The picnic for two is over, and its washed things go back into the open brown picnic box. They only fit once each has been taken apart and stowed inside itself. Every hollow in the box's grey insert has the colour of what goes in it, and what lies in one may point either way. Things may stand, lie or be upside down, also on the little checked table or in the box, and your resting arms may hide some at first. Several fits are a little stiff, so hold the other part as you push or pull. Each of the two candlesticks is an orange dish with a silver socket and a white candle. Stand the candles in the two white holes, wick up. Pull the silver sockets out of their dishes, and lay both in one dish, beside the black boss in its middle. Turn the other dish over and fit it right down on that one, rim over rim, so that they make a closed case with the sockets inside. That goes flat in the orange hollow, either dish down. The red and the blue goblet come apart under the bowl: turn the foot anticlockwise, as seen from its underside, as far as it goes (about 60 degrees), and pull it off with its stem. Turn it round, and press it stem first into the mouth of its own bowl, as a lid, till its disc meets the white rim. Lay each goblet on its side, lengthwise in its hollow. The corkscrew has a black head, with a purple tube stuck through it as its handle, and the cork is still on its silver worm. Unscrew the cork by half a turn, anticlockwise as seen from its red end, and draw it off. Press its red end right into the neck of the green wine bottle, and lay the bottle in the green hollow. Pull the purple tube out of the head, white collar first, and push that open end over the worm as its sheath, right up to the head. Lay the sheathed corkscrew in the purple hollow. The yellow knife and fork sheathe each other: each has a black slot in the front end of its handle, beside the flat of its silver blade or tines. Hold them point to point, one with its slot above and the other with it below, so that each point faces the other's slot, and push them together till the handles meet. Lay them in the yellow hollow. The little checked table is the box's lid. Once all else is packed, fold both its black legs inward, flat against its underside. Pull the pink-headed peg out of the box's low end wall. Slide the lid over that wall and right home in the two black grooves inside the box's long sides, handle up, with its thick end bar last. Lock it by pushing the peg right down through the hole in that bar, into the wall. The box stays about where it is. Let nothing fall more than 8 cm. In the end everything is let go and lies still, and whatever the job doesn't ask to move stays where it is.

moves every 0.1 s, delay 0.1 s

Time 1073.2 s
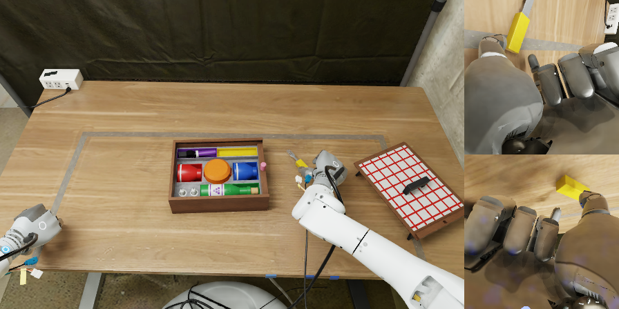C553 R561707398484590540414507450032e595643282 L375708345439571535545495589040e380618224

R497508503 L494506505
R496505503 L496504504
R496505504 L497504504
R496506504 L496505504
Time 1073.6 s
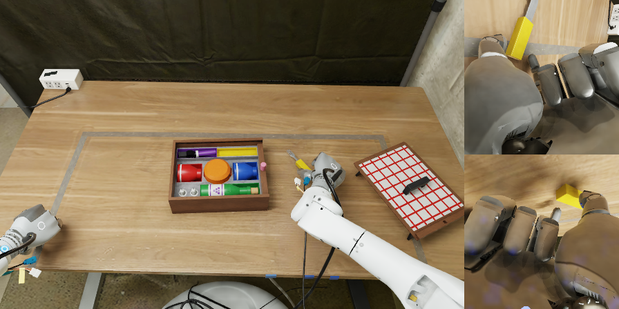C553 R561710399484590540414507450032e593644282 L373711347439572535546495589040e380619227

R497506504 L496505504
R496505503 L495505504
R496505503 L495505504
R496503503 L497504503
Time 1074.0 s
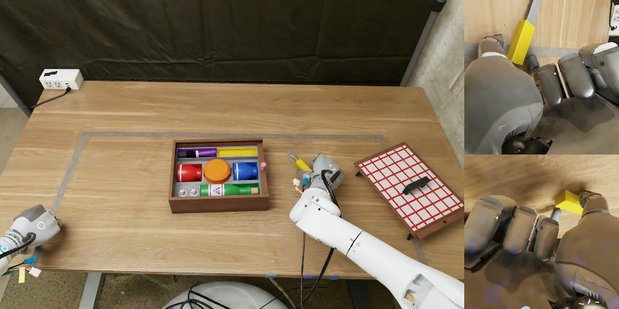C553 R561713400484590540414507450032e592644283 L372712348440571535546495589040e380620228

R500500500 L500500500
R500500500 L500500500
L500502499
hold
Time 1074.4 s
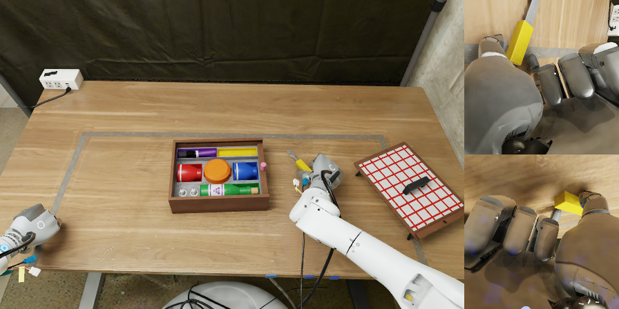C553 R561713400484590540414507450032e592644283 L372712348440571535546495589040e380620228

hold
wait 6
R500493498 L504493498
R500487496499501500500 L508486495
R501482496 L512481493
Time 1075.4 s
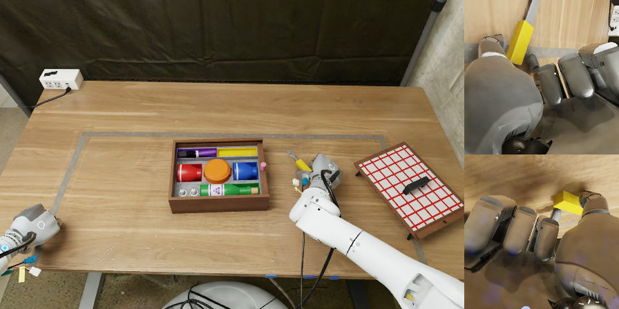C553 R561712399484590540414507450032e592644283 L372711348439571535546495589040e380619227

R501481496500502501500 L511482492
R502481496 L511482491500500501500
R502482496500501501500 L511482491
R503486496 L509489494
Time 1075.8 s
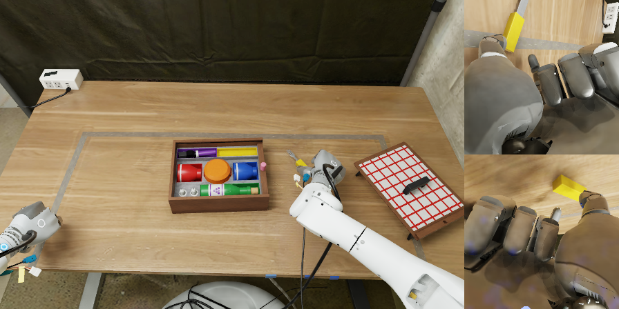C553 R560705398483590539413505451032e594643282 L376703345438570535546496589040e379616223

R503490497 L504497497
R502493497499501500500 L500501498
R502493497
R501492499
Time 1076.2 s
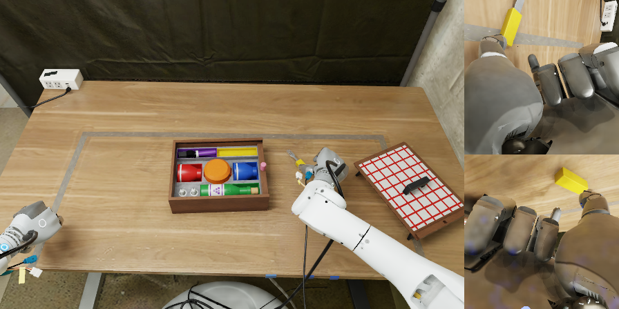C553 R561701397483591539413505452032e595642282 L378701344438570535546496589040e379615222

R500495499 L500501498
R502498499
R502499499
R502500499
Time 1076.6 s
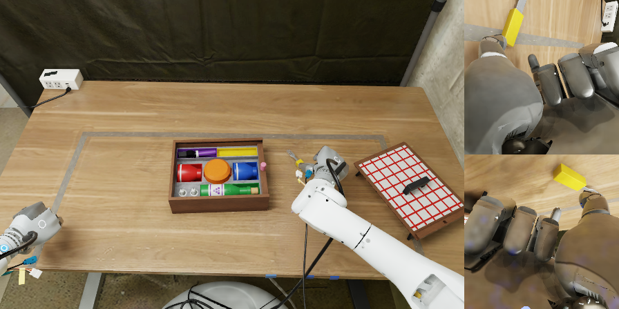C553 R561700397483590539413504452032e595642282 L378702344438570535546496589040e379615222

hold
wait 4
R500510503501499500500 L496509504
R500519505502498499500 L491516507501500499500
R501519502 L492514506
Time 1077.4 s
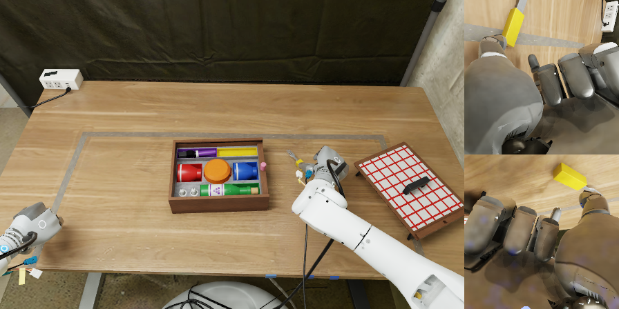C553 R561701398483590540413505451032e595642282 L377704345439571535546495589040e379616222

R499517501500498499500 L492511506
R497514504 L493510507
R497514503 L492510507
R497507503 L496506505
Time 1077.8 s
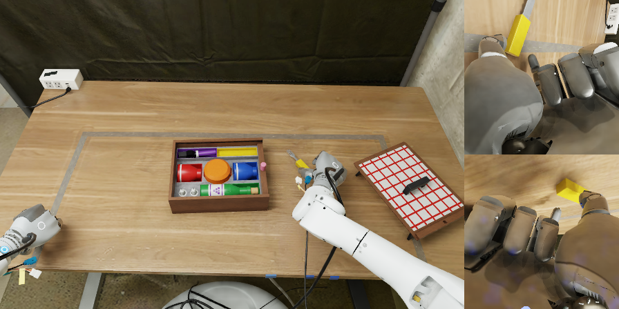C553 R562708398483590540414507450032e594643282 L374709346439571535545494589040e380618225

R496505504 L497504504
R496505504 L496505504
R496507504 L495506504
R496506504 L495505504
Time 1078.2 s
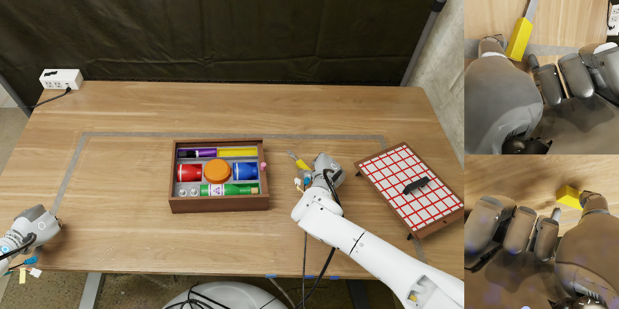C553 R561711399484590540414507450032e593644282 L373711347439571536545494589040e380619227

R496506503 L496505504
R496506503 L496505504
R496503503 L497504502
R497501502 L497503499
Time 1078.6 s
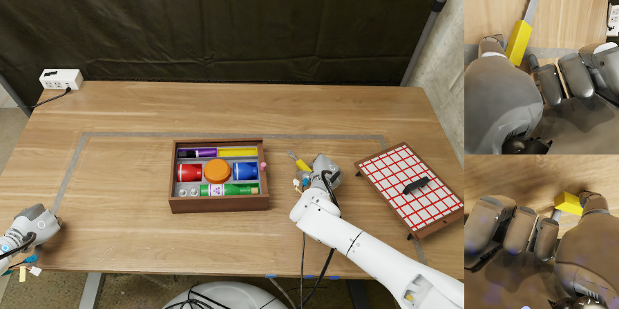C553 R561713400484590540414507450032e592644283 L372712349439571536546493589040e380620229

R500500500 L500500500500500500500
L500500500
hold
hold
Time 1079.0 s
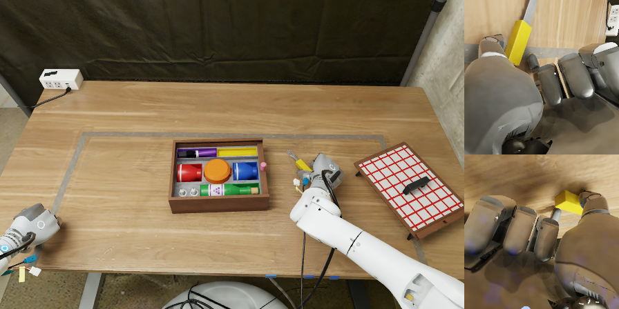C553 R561713400484590540414507450032e592644283 L372712349440571537546493589040e380620228

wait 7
R500494498 L504493497
R500487497499501500500 L508486494499500501500
R501482497 L511482492
R500480498500502501500 L512482491
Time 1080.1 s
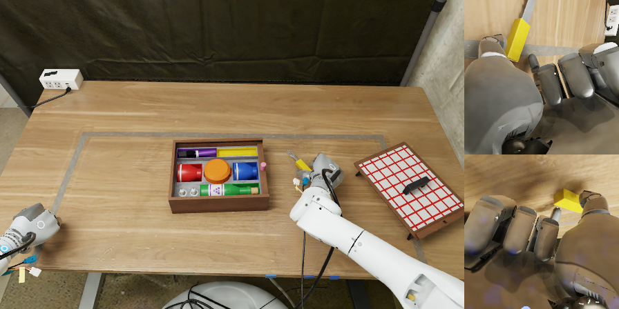C553 R561711399483590539414506450032e593644283 L373710348439571536545494589040e380619227

R501480497 L511482491499500501500
R501482496 L511483490
R502486497 L508489494
R502489498499501500500 L503496497
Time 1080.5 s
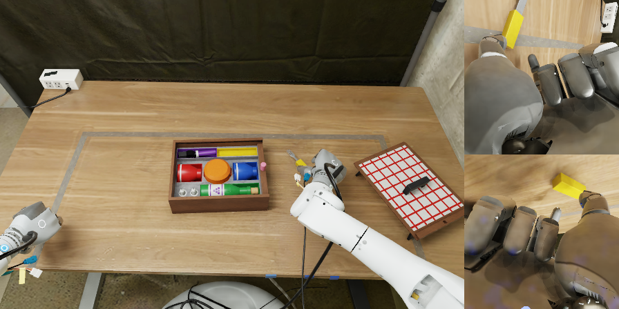C553 R560704397483590539413505451032e594643282 L377702344438570535546495589040e379615222

R502491499 L500500498
R501490500
R501491501
R501495501
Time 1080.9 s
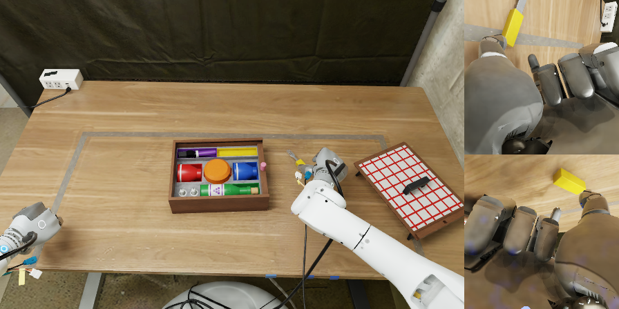C553 R560701396483591538413504451032e595642282 L378702344438570535546495589040e379615221

R501497501
R502498501
R501498501
R501498501
R501498501
R501498501
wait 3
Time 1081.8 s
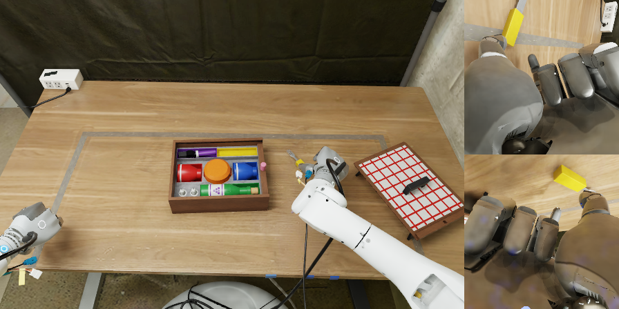C553 R561700396483591539413504452032e595642282 L378702344438570535546495589040e379615222

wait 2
R501511503501499500500 L495509504
R501520505502498499500 L491517507
R502520501 L492514507
R501518500500499498500 L493510507500500499500
R498515503 L494509508
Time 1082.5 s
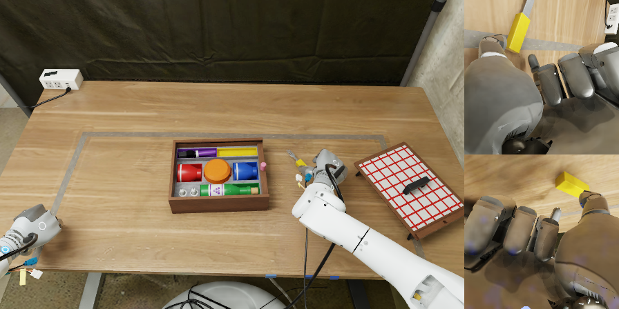C553 R561705398484590540413506450032e595643282 L375707345439571535545496589040e379617224

R498516502501499500500 L492510507
R498509502 L496506505
R499508501 L496504504
R497509500 L496504504
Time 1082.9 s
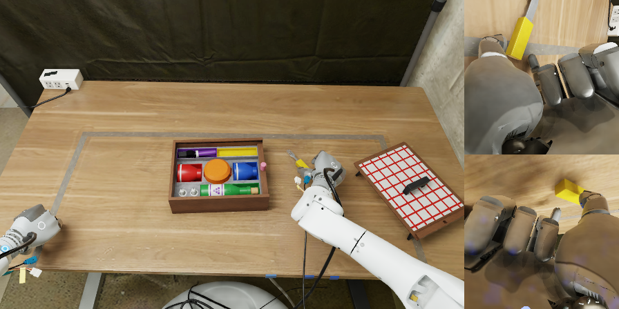C553 R561709399484589542414507450032e593644282 L373710347439572534545495589040e379618227

R496510501 L495505504
R497508502 L496505504
R497507502 L496505504
R497507502 L496505504
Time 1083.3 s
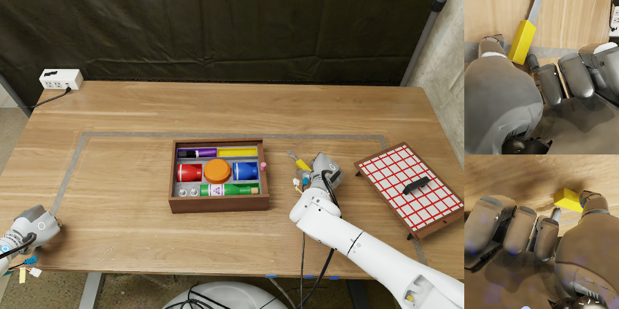C553 R561712400484590541414507450033e592644282 L372712348439571535545495589040e380619228

R497505501 L496504502
R500500500 L500500500
R500500500 L500500500
hold
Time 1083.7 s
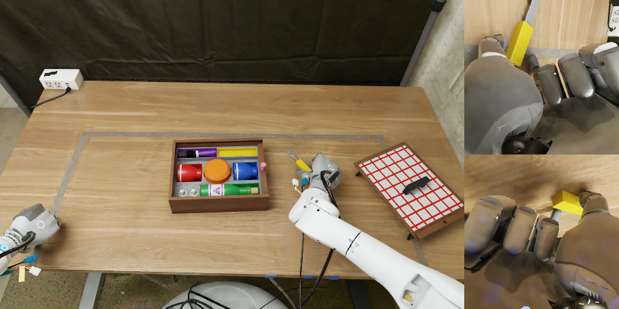C553 R560713400483589541414507450033e591645283 L371712348439571535545495589040e380620229

hold
hold
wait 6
R500492497499501500500 L505493497
R500483495 L509486495
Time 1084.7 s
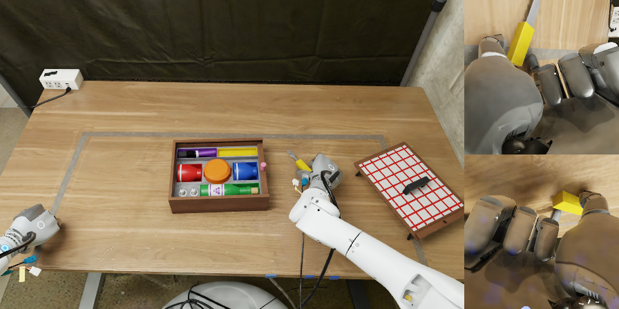C553 R561713400483590541414507450033e592644283 L372712348439571535545495589040e380619228

R499476495499501501500 L511482493
R501477493 L510481492
R501478493499501501500 L510482492500500501500
R500479492498502501500 L510482492
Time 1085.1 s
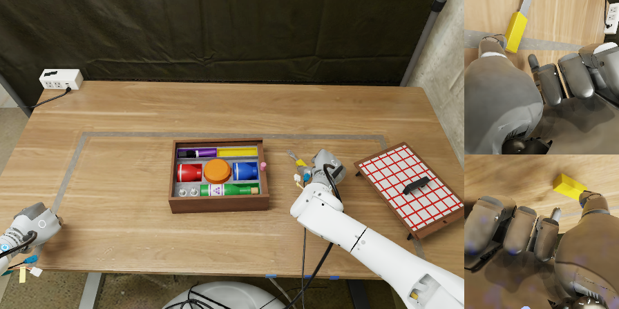C553 R561705398483590540413506451033e594643282 L376705346439571535545495589040e379616224

R500487496 L507489494
R499494499 L502496497
hold
hold
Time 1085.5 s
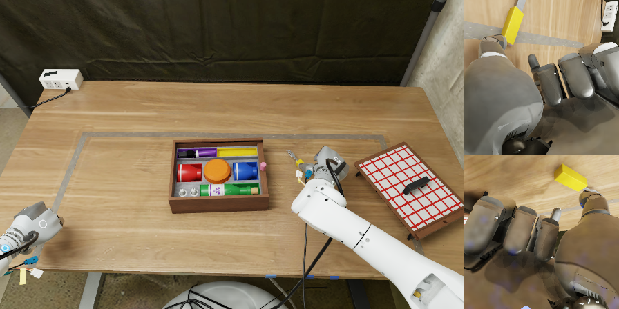C553 R561700397483591539412505452033e595642282 L378702344438571535546496589040e379614222

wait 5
R500508502500499501500 L495506503500500500489
R500516504 L491512506500500500489
R502521503499498500500 L490514509
R502518504 L491512510
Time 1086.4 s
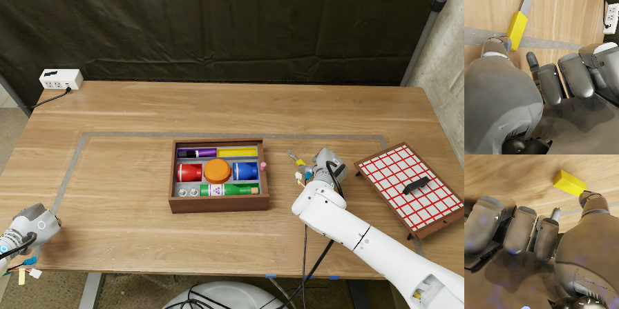C553 R560704397482591538413503451033e595643282 L376705345438571534545496589028e379615223

R501509504 L495507507
R501507504 L496506506
R497508505 L496506506
R498508503 L496505505
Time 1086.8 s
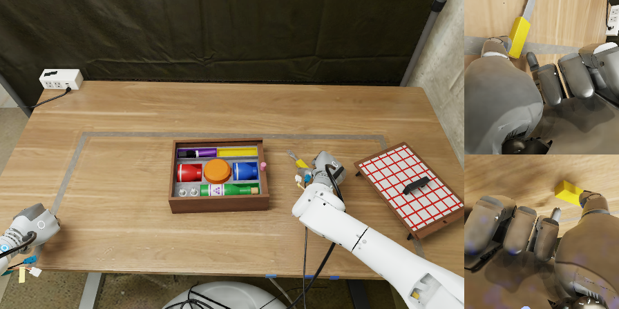C553 R561709398482591538413503450033e594643283 L373709346438571534545496589028e379617226

R498506503 L496504504
R498505504 L497504504
R498505503 L497504504
R499504503 L498503504
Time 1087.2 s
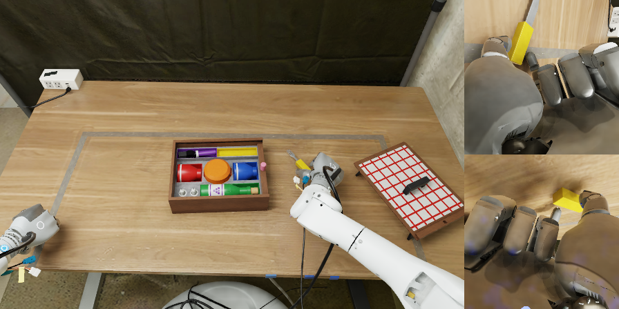C553 R560711399482591538413503450033e593643283 L372711347438571534545496589028e379618228

R499503503 L498502504
R499502502 L499501503
R499501502 L500500503
R499501501501499500495 L501500503
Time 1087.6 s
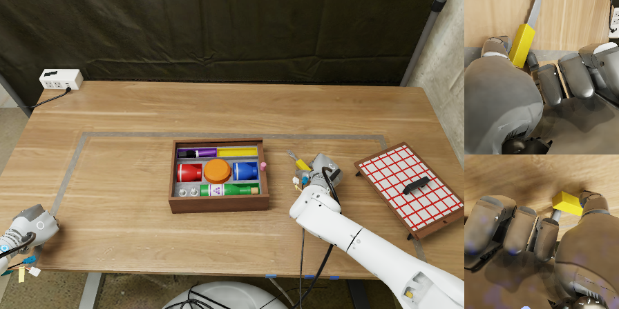C553 R560713399482591538413503450033e592644284 L371712348438571534545496589028e379619229

R499501501501499500495 L501500502
L501500502501501501495
R502502500 L501500502501501501495
R502501500500500500471 L501500501500500500475
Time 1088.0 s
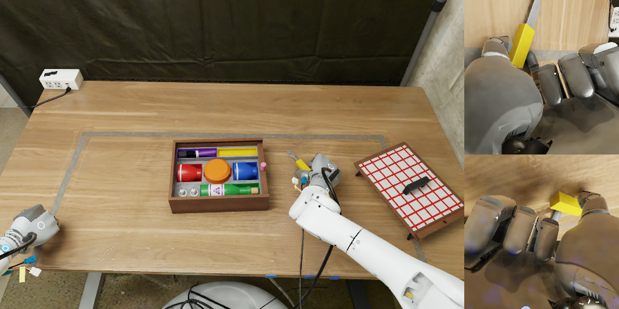C553 R559713400481590538414503450031e592644283 L371713348438570535545496589025e379619229

R502501500500500500471 L501500501500500500478
R501501500500500500487 L500499502500500500487
R501501500500500500487 L500499502501500500487
R501501500499500500487 L500500501500500500487
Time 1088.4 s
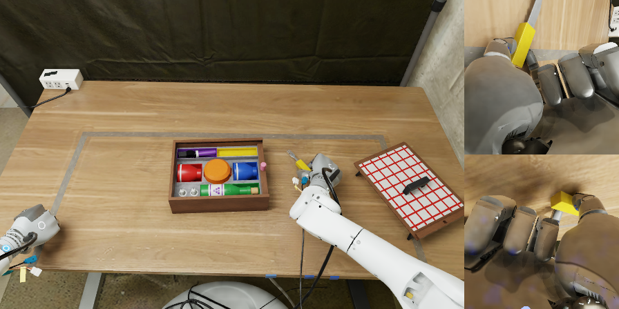C553 R560713400481590538414503450016e592644283 L371713348438570535545496589017e379619229

hold
hold
hold
hold
